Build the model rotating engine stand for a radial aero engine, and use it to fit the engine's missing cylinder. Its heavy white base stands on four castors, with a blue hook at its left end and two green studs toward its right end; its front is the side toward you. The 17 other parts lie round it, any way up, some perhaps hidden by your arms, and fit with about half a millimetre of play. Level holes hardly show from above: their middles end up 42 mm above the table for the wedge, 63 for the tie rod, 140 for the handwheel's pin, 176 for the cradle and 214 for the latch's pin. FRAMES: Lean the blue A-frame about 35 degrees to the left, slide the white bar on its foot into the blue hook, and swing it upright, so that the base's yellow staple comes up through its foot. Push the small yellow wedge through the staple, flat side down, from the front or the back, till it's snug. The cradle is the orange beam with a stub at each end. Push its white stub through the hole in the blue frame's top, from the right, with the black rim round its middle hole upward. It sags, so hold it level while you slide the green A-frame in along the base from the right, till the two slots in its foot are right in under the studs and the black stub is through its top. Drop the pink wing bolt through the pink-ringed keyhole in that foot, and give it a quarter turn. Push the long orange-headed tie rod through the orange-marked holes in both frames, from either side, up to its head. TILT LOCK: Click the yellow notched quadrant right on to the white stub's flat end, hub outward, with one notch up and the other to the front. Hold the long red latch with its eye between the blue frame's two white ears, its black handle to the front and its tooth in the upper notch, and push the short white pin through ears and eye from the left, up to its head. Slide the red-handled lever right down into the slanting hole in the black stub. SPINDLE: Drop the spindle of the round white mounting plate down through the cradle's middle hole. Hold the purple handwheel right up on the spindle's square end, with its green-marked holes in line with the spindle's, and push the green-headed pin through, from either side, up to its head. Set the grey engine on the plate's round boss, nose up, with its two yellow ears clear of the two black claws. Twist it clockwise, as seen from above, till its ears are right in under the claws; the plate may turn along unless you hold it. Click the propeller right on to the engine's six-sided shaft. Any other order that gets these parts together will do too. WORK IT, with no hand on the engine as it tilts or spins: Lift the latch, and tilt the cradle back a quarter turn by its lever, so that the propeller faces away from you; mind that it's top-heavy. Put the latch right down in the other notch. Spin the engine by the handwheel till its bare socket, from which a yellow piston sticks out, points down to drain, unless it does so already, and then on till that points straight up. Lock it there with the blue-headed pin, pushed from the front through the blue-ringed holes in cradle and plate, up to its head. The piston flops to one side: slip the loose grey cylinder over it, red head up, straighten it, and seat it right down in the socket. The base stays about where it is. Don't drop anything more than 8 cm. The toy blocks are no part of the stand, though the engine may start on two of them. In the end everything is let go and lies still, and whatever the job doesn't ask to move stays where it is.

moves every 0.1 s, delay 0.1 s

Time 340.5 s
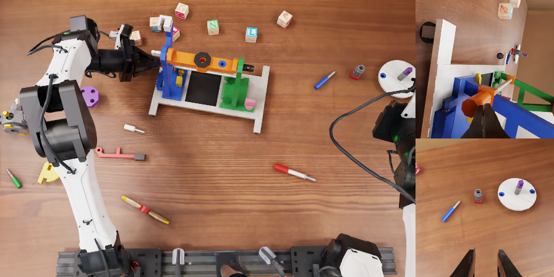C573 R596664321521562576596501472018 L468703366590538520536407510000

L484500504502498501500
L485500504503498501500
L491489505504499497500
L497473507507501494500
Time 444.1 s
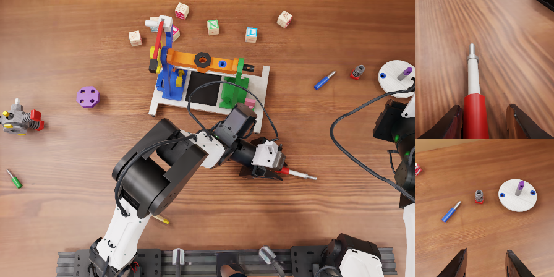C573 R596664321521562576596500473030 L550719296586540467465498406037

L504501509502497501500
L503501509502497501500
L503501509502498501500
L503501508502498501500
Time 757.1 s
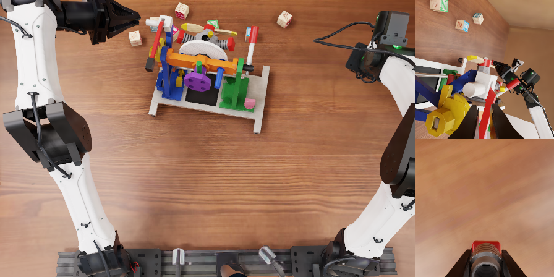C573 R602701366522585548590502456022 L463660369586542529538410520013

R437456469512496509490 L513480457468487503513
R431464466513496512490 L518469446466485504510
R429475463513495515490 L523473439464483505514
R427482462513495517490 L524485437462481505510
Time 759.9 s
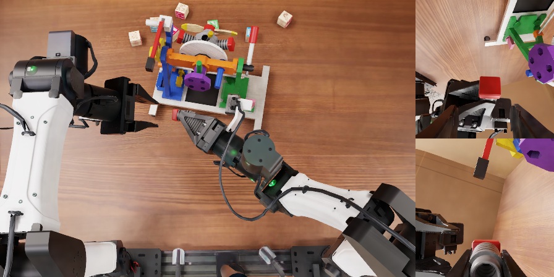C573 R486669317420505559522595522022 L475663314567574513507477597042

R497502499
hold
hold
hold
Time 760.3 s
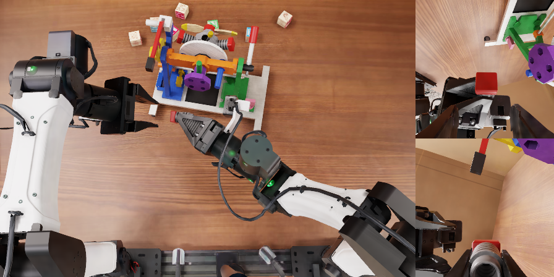C573 R486670316419505559521596521022 L475663314567574513507477597042

hold
L508505501
L513510503
L515513501
L508509500497499500500
L506508500497498500500
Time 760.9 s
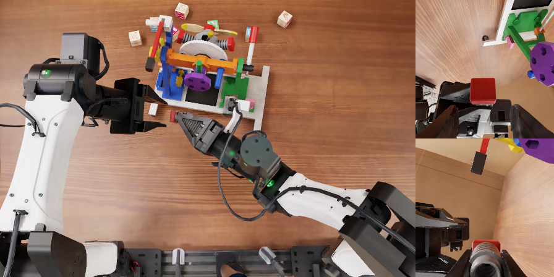C573 R486670316419505559521596521022 L480666315567573512508476597042

L505507502
L506508501
L505507500
L505507500
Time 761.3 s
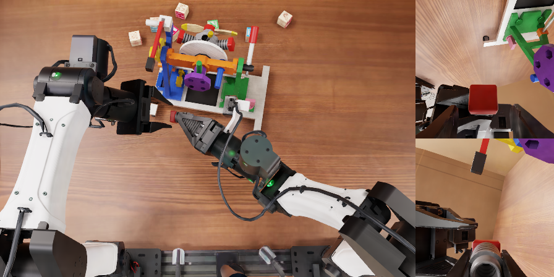C573 R486670316419505559521596521022 L482668316567573513508476597042

L504507500
L504507501
L502505501
L501503500
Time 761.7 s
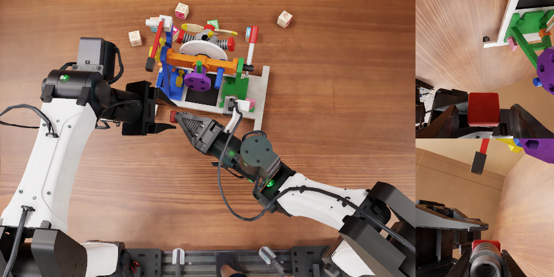C573 R486670316419505559521596521022 L484670316567573513508476597042

L499502500
L499502500
L499502501
hold
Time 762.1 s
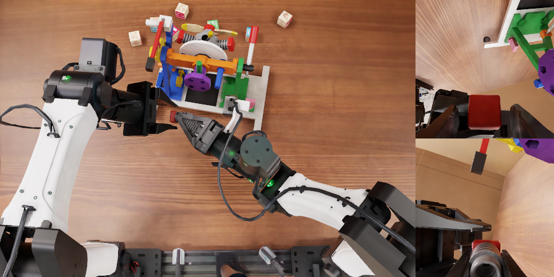C573 R486670316419505559521596521022 L484670316567573512507477597042

hold
hold
L500500500500500501468
L500500500500500501468
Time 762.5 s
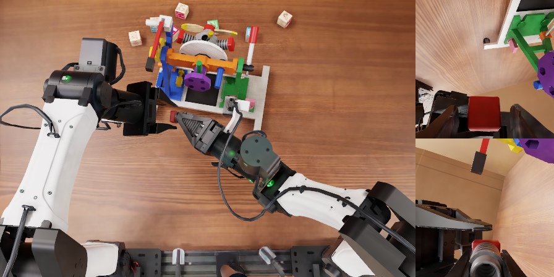C573 R486670316419505559521596521022 L484671316567573513507477597026

L500500500500500501485
L501500500500500500488
L500500500500500500488
L500500500500500500488
R500500499500500499514
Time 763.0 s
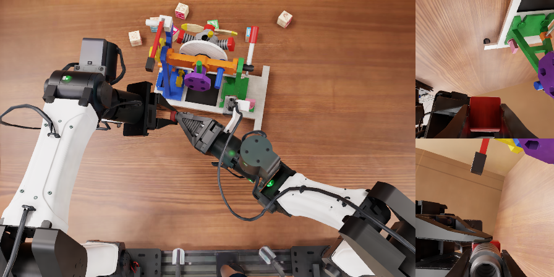C573 R486670317419505559521596521022 L484671316567574513507477597023

R500500500501500499512
R501500500501500500508
hold
hold
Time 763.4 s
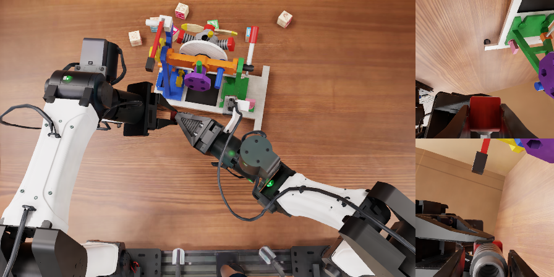C573 R485669316419504559520596521034 L484671316566574512507477597023

R501502500
R508503496500500499500
R515504493
R515504492499500499500
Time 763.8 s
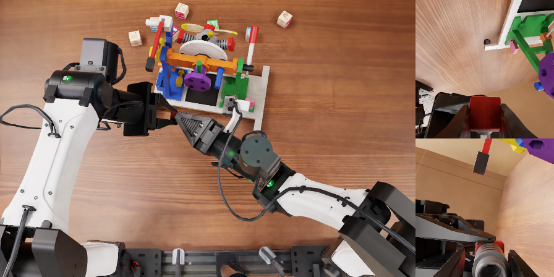C573 R486670315419505558521595521034 L484671316566574512507477597023

R517501491
R517499491
R518502491
R517503494
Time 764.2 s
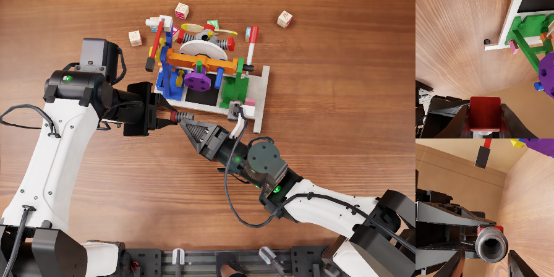C573 R489669312418504557520595522034 L484671316566574512507477597023

R516504495
R516504495
R516505495
R516505496
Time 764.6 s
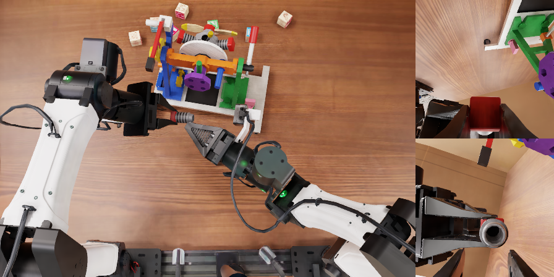C573 R492668310418504557520595522034 L484671316566574512507477597023

R513505497
R511505499
R509505499
R509506500
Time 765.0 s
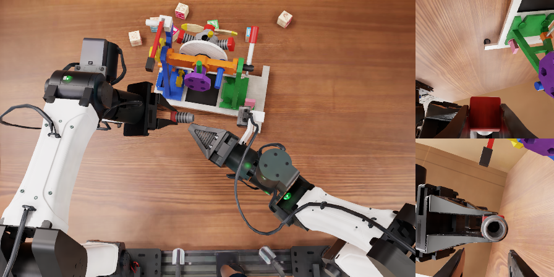C573 R492668310418503557520595522034 L484671316566574512507477597023

R509506500
R509506500
R507504500
R504502500
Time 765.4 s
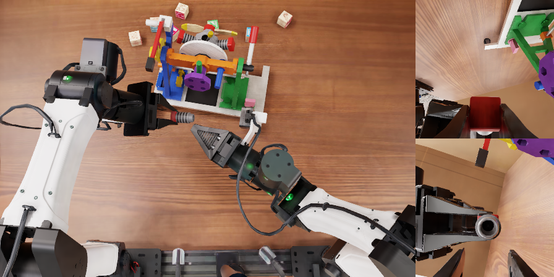C573 R494669310419505558521595521034 L484671316567574512507477597023

R502501500
hold
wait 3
R508497504503499496500 L501496506507505505490
R516493507507498493500 L501493511513510510490
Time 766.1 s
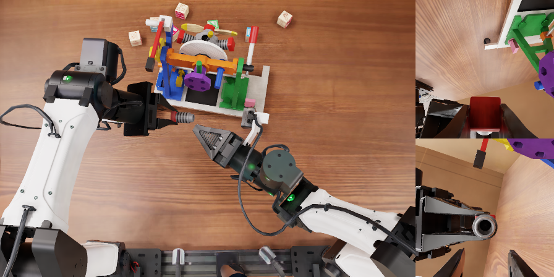C573 R497670311419508559524595520034 L484670316566574513509476597023

R523485523515493487500 L500484518525520520490
R524482537522488482500 L499477523535527528490
R528479546527484480500 L497476526540532535490
R531479545531479481500 L494477528542534540490
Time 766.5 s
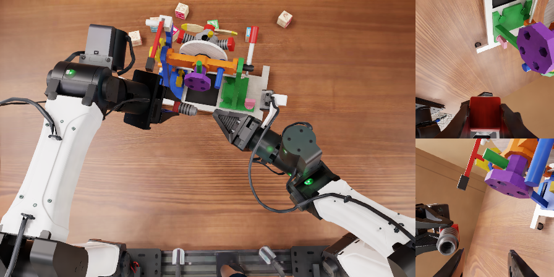C573 R508668324420513558537587532034 L486662321556580522535453581023

R539491538530477482500 L494476534542534543490
R545498532530476483500 L495475539541534545490
R546502526531477487500 L499477546539531546490
R546504524532477489500 L502477551539529547490
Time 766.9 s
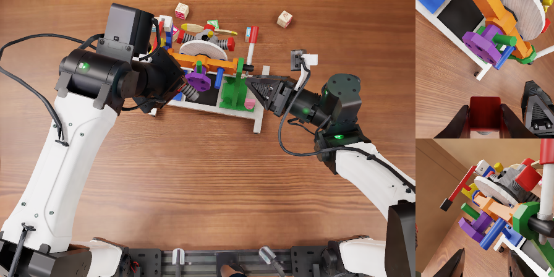C573 R527668340415514551545569557034 L489652330537583542576447538023

R520508523527480492500 L508479555536526547490
R495509523523482494500 L512481556534524548490
R479506517516487497500 L518485558532520547490
R476503513510492498500 L522489557530517547490
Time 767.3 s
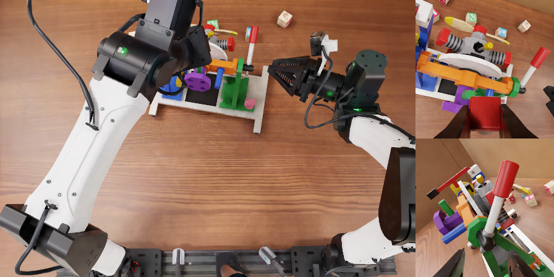C573 R534672349409510541540552576034 L497646347521574564597476497023

R480499507505495499500 L524498552527513544490
R486497506504497500500 L523505547523509542490
R491498506503498500500 L511516533516505534490
R492500506 L501523522511501526490
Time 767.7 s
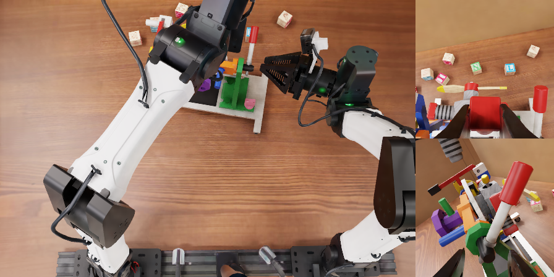C573 R531672349408508538537549579034 L509647363509560580597513480023

R492501506 L490525511505499518490
R492500506 L486529505501498513490
R494500504 L489519502500498509490
R497499503 L490508501501498506490
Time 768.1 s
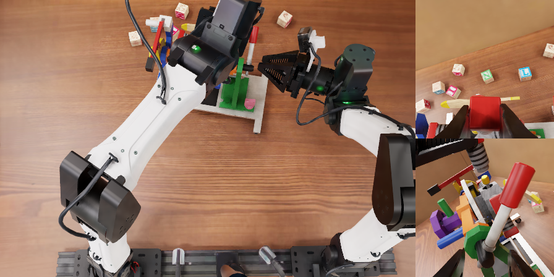C573 R529672350407508537536549580034 L508656365504558581595524478023

R499499502 L492498502502497505490
L492497501502497504490
L492496501502497504490
L492496501502497504490
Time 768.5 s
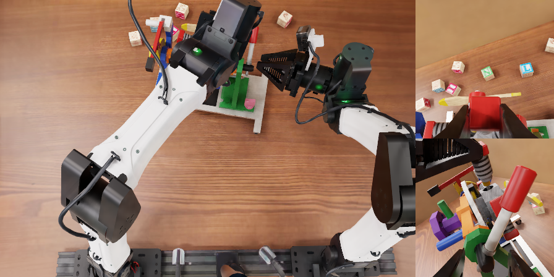C573 R529672350407508537536548580034 L508656365503558581594525478023

L493496501502497503490
L495497501501498502490
L497498500
L499498500
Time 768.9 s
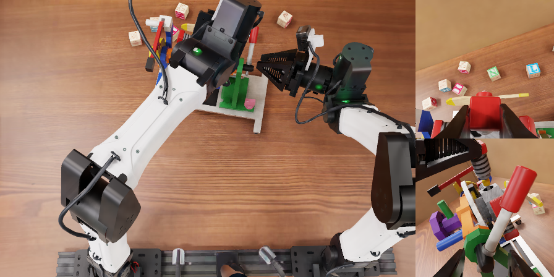C573 R529672350407508537536548580034 L506656365500557582594528481023

hold
hold
hold
L501498500
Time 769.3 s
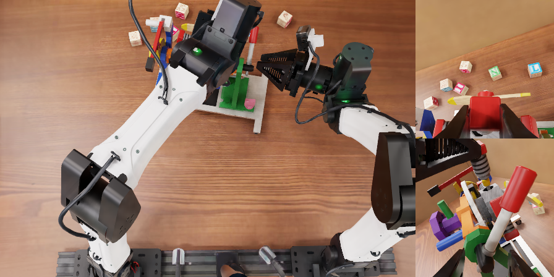C573 R529672350407508537536548580034 L506656365499557582594528481023

L501498500
L501498500
L501498500
hold
L501498500
L500499500
L499500500501501498490
L499502500
L498506499
L497511498
L497514499
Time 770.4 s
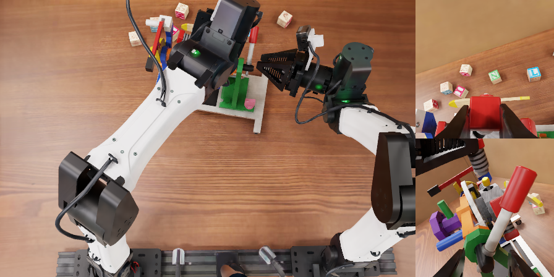C573 R529672350407508537536548580034 L506655365500555583594527482023

L497514499
L497513500
L497511500
L497508500
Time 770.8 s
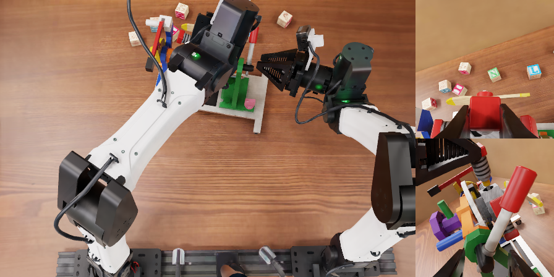C573 R529672350407508537536548580034 L506657365500556583594527481023

L497507500
L497507500
L498506500
L500505499
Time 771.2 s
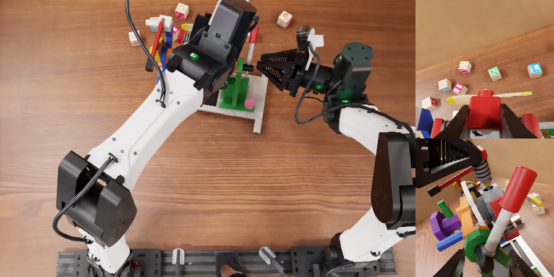C573 R529672350407508537536548580034 L505658365501556583594527481023

L500503499
L500501500
hold
hold
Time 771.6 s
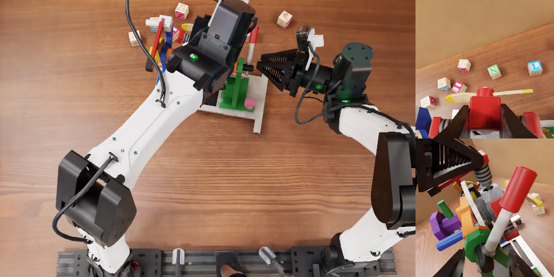C573 R529672350407508537536548580034 L505659365501557582594527480023

hold
L499500500500500497508
L497501500500500495500
L495502500500499493500
L495502500499499491500
L495503501498499490500
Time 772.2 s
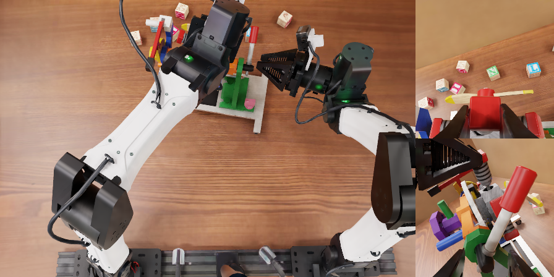C573 R529672350407508537536548580034 L503659365504556583595523480024

L496503501497499489500
L497503500497498488500
L497504500497498488500
L497505500497498488500
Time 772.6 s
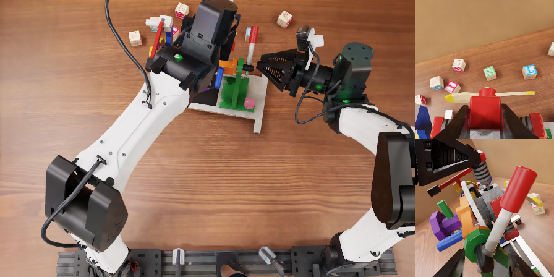C573 R529672350407508537536548580034 L501659366508557582597513481024

L497505500497499488500
L498505500497499489500
L498505500497499490500
L500505500497499493500
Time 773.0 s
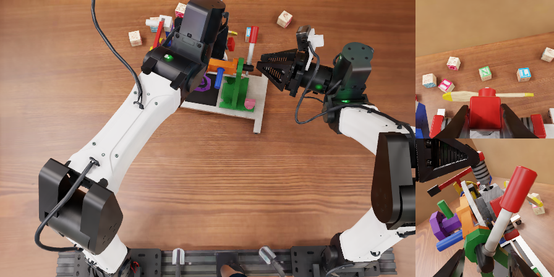C573 R529672350407508537536548580034 L500659366513557581598504482024

L501505500498499495500
L502504500498499496500
L501504499499499497500
L501503500
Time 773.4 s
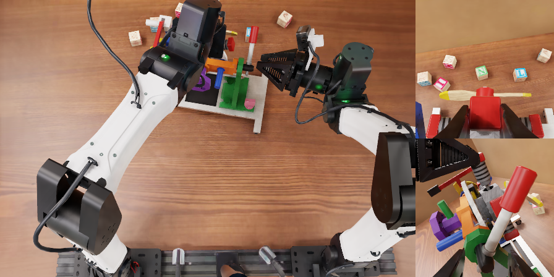C573 R529672350407508537536548580034 L500659366515557581598500482024

L500503500
hold
hold
hold
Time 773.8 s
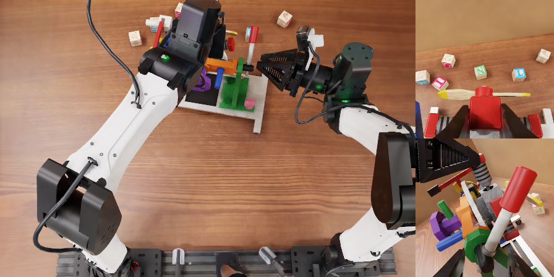C573 R529672350407508537536548580034 L500659366515557581598499483024

hold
L500503500
L499505500500500501500
L499505500
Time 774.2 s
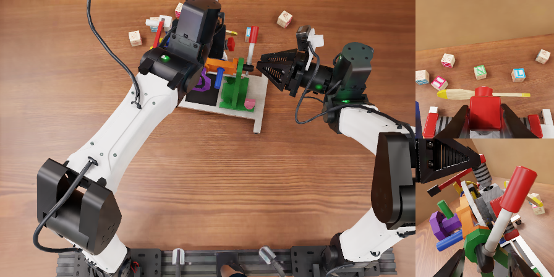C573 R529672350407508537536548580034 L500660366515557581599498483024

L499505500
L499504500
L500504500
L500504500
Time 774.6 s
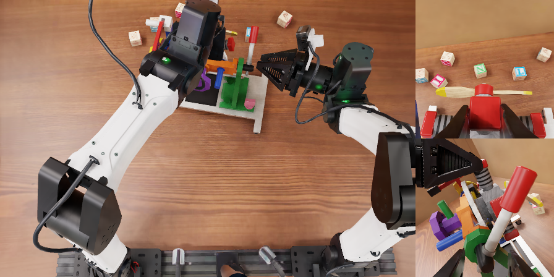C573 R529672350407508537536548580034 L500662366515558580599498483024

L500504500
L500505499
L500506498
L500507498498500502500
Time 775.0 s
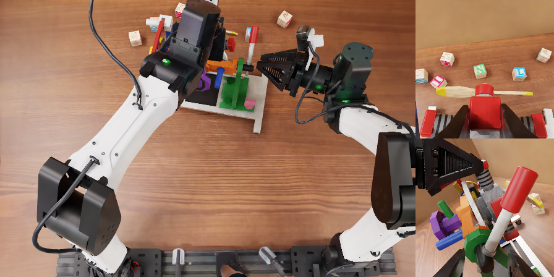C573 R529672350407508537536548580034 L500662366515557581598498483024

L500509498
L501509499498501502500
L501510499498501502500
L501511498497501502500
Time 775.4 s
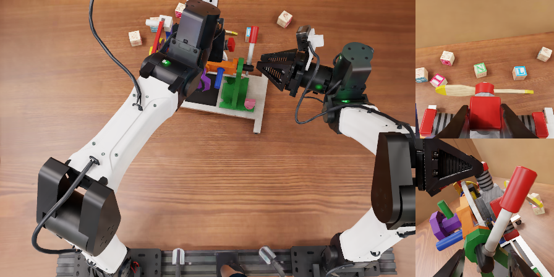C573 R529672350407508537536548580034 L500663365515557581599498483024

L501512498497501502500
L501511498497501502500
L501511498497501502500
L502511498497501502500
L501511498497501502500
L501511498497501502500
L501511498497501502500
L502510499498501502500
L502509499
L502509499
L501509499
L501508499
L501508499
L501508499
L500508500
L500507500
L500507500
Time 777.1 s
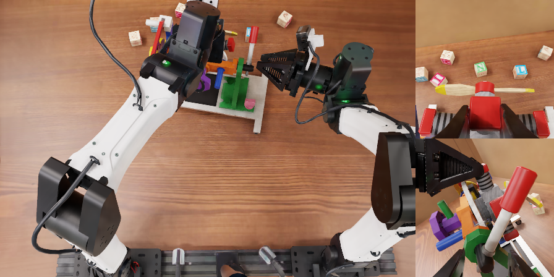C573 R529672350407508537536548580034 L500663365515557581598499482024

L500507500
L500507500
L500507500
L500507500
L500506500
L500506500
L500506500
L500506500
L500506500
L500506500
L500506500
L499502501499499500490
L499498502500499500490
L499497502501499499517
L500497502501499499517
L500497502501499499511
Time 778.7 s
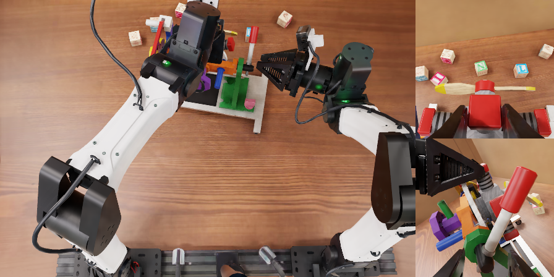C573 R529672350407508537536548580034 L500664365515558580598500482039

L500494501
L500494501
L500494501
L499488495
L498482488
L496474481
L495467475
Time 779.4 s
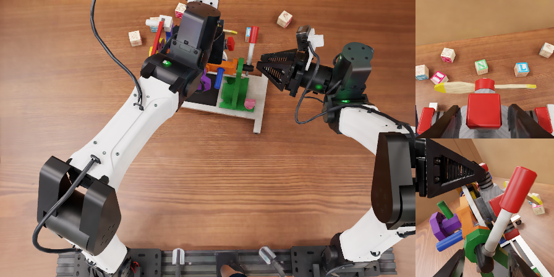C573 R529672350407508537536548580034 L498664364513560579599500483039

L498464476504500498500
L500462480505500497500
L500466487506500497500
L501467492507500496500
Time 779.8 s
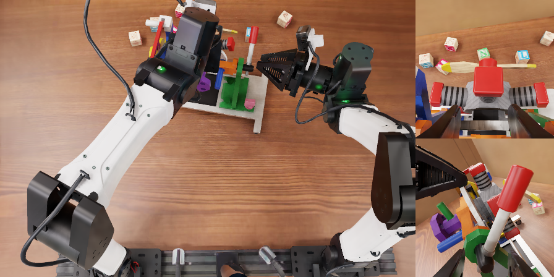C573 R529672350407508537536548580034 L497663357513563576598501482039

L501468495507499496500
L501468496507499496500
L501468496508499496500
L501468496508499496500
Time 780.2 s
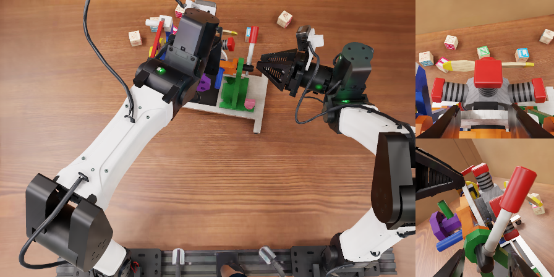C573 R529672350407508537536548580034 L498663357513563576598501482039

L501469498507499496500
L499474500506499497500
L499482502505499498500
L500488503504499499500
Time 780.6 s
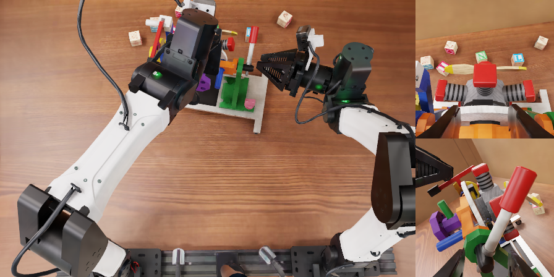C573 R529672350407508537536548580034 L498658355514560579598500482039

L501490503
L501493502
L501494502
L501496501
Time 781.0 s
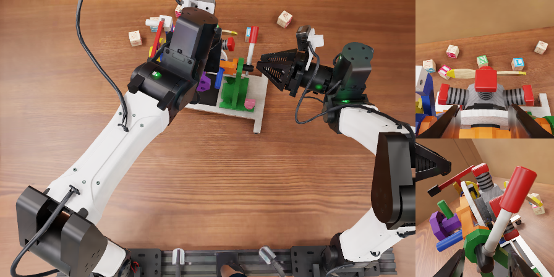C573 R529672350407508537536548580034 L498656356514558580599500483039

L501498501
hold
hold
hold
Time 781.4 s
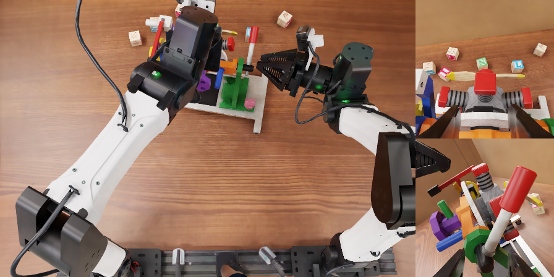C573 R529672350407508537536548580034 L498655356514557581599499483039

hold
R514498494501501499509 L490495495499502499505
R527496488503502498509 L480489490498504498505
R545489475510506494513 L459487486499509495507
R558479463519509490509 L439491486499514493505
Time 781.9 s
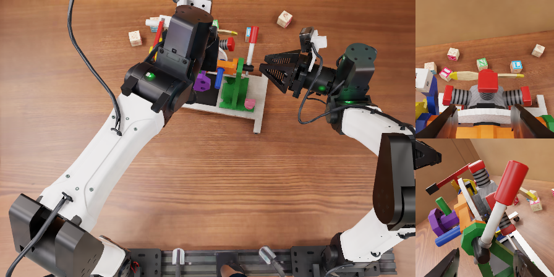C573 R535673348409510540540549578047 L493649354517555581598496482046

R558475452527510486513 L430505481501519493508
R554478446531510482510 L436515475503525492506
R542489447527508482505 L447525463507530494507
R532495452525507482500 L455528456512532494505
